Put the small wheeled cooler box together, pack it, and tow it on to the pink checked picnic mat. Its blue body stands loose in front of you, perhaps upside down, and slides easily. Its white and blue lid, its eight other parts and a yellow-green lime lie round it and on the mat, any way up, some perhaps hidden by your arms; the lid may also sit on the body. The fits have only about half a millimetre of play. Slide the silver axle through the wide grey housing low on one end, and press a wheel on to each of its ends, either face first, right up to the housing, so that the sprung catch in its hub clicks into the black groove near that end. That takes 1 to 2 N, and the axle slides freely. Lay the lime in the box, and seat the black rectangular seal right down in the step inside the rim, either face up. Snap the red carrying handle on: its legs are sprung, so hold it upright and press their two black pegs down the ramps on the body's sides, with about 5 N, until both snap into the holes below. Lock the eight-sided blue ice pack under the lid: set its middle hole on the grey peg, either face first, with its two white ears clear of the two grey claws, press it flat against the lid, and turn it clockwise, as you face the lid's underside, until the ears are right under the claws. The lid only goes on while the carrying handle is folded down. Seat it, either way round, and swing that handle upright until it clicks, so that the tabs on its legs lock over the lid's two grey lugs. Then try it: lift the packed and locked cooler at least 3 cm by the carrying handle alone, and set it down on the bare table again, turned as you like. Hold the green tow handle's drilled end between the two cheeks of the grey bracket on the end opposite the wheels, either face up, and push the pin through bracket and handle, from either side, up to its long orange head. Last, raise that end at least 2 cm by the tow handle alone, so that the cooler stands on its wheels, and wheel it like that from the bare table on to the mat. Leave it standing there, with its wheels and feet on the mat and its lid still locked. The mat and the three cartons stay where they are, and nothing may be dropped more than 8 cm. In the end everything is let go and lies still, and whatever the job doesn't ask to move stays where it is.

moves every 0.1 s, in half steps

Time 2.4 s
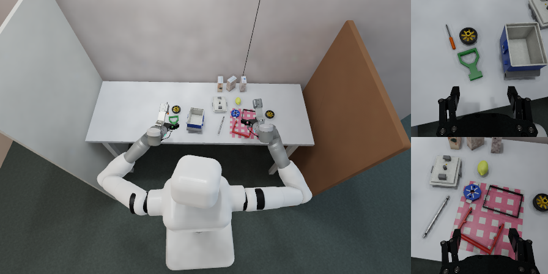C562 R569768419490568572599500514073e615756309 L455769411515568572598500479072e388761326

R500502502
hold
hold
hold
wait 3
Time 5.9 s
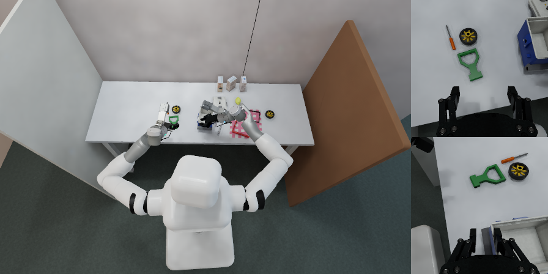C562 R498783421426565519525500597027e597749346 L455769411515568572598500479072e388761326

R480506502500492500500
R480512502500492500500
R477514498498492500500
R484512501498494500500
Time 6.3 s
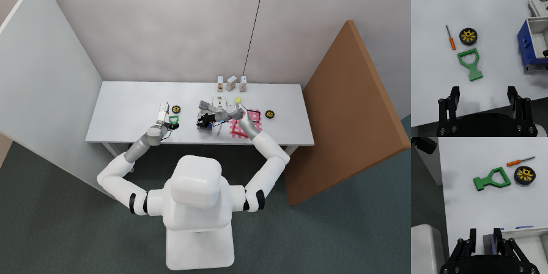C562 R494785422425565515520500598027e593749349 L455769411515568572598500479072e388761326

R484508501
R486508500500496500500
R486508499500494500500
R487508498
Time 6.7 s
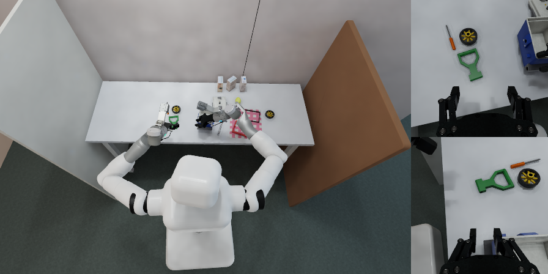C562 R491787422425565513517500599027e591750350 L455769411515568572598500479072e388761326

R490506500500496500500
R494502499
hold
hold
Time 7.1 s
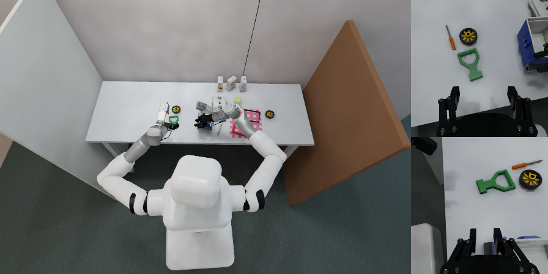C562 R491787422425565512516500599027e591750351 L455769411515568572598500479072e388761326

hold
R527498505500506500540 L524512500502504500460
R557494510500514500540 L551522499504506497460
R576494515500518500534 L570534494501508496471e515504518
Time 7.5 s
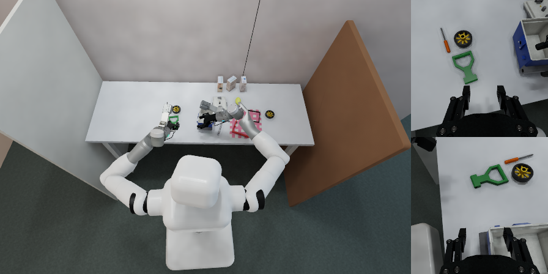C562 R498786424426565517522499598062e594749348 L461772411517566573597500477037e391763327

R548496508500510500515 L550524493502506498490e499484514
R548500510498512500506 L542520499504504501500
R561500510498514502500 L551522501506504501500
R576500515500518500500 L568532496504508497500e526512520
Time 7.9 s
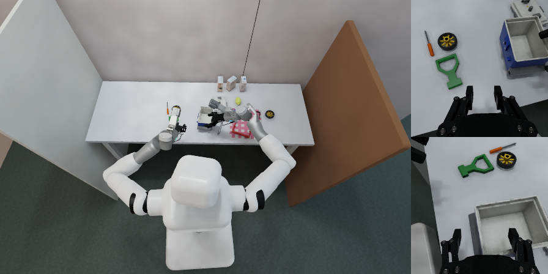C562 R510786427427564524531500595072e600748343 L472776411520564575597500474032e393763330

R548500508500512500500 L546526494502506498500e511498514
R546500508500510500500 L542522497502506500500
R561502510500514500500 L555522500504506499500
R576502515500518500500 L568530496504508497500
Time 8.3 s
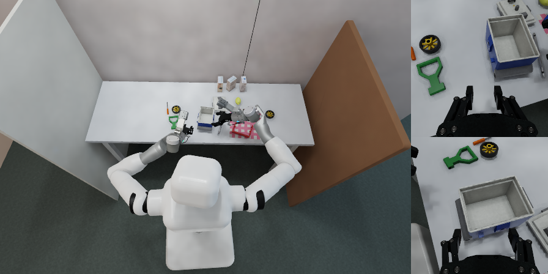C562 R521786429430564531540500592072e605747338 L482780411523561576596500470032e397765333

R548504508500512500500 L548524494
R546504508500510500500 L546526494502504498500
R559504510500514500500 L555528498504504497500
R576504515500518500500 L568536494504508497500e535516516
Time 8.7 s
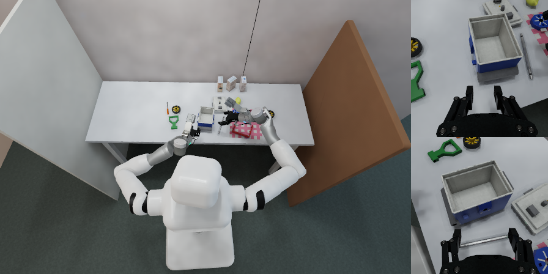C562 R531786431433564536547499588072e609746334 L490784411526559577595500468032e403769335

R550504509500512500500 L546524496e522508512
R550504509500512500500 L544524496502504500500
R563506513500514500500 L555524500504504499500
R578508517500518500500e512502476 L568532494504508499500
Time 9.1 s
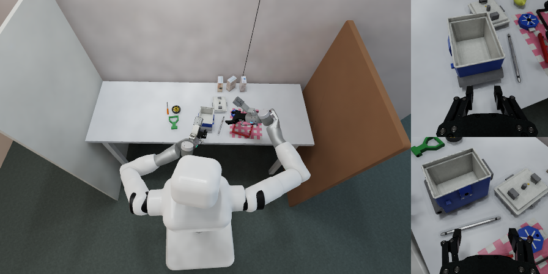C562 R544787434437564543556499583072e612745329 L502790411530555578593500464032e409771338

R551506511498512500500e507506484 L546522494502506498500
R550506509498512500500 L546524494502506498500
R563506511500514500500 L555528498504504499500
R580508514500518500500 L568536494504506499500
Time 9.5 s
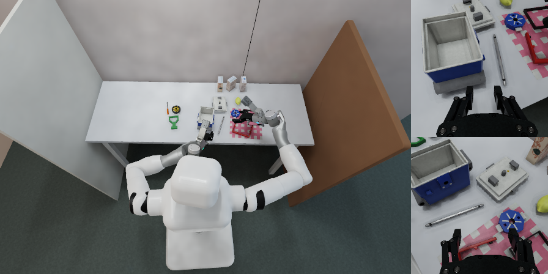C562 R556788436441564549564500577072e614745326 L513795411533553578592500461032e416773339

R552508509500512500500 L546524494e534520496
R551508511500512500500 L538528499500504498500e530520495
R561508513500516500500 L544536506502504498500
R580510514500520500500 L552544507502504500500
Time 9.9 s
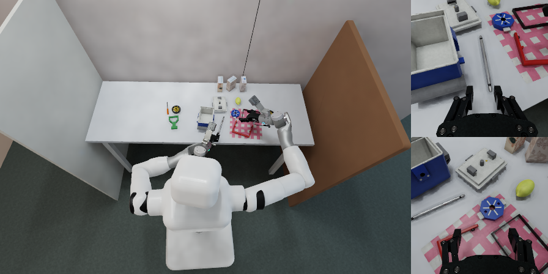C562 R567789439446564555571500570072e615744323 L522800412536550579591500458032e422776339

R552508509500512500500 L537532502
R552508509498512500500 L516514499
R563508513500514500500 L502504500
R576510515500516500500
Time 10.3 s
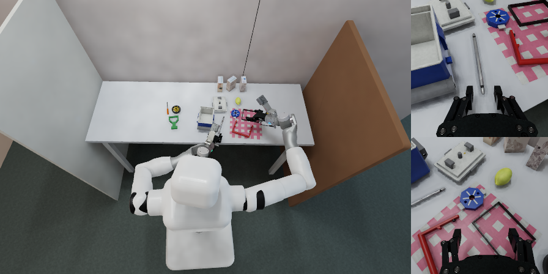C562 R577791441450564559576500565072e616743322 L525803413536550578591501458032e425777340

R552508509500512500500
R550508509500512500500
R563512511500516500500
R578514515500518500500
